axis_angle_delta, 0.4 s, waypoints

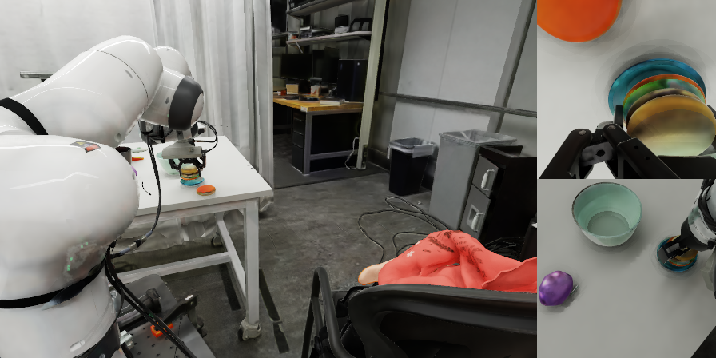R 697 -479 40, 24 -18 -95, 57 82 -1, 70. Camera -383 -33 465, 73 -57 -37, -62 -79 0

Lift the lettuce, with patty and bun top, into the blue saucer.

position: 0.8 -0.7 -1.3; rotation: -0.55 -0.83 0.09 0.5; gripper: 5.9
